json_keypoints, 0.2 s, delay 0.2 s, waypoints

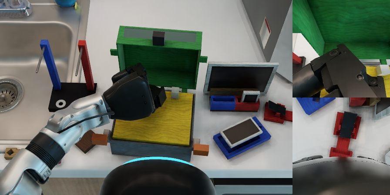R 392 -309 27, 0 14 -99, 100 -1 0, 56, tips -43 48 122, -43 112 117, -61 44 48. L 408 42 80, 72 -5 -69, -8 -100 -1, 14, tips 37 78 120, 38 97 115, 60 45 48. Camera -114 -2 757, 59 3 -81, 4 -100 -2
{"right": {"points": [391.4, -326.6, 145.9, 353.5, -309.1, 27.2, 429.6, -309.7, 27.2], "thumb": [-43.5, 47.8, 122.5], "index": [-42.8, 112.3, 117.4], "middle": [-60.8, 44.4, 48.5]}, "left": {"points": [321.6, 47.6, 162.7, 407.1, 25.3, 79.8, 409.7, 58.8, 80.3], "thumb": [37.1, 78.0, 120.1], "index": [37.7, 96.9, 115.1], "middle": [60.4, 44.8, 47.5]}}

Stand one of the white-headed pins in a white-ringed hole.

{"right": {"points": [373.3, -311.8, 169.7, 324.9, -287.9, 54.6, 407.6, -272.9, 53.6], "thumb": [-43.5, 47.6, 122.5], "index": [-42.9, 112.7, 117.4]}, "left": {"points": [299.4, 66.9, 189.4, 385.1, 51.4, 106.3, 386.6, 71.4, 106.5], "index": [37.8, 97.0, 115.1]}}
